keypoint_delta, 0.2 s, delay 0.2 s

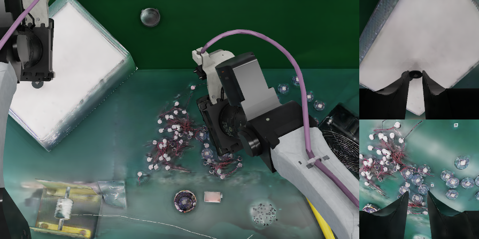R 76 908 243, -33 89 33, 87 14 47, 29. L -232 881 353, 7 90 42, 100 -5 -6, 20. Camera 945, 1 96 29, 100 -1 0

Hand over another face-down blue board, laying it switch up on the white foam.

R491506494531510518525495513 L508495513465507496489502490
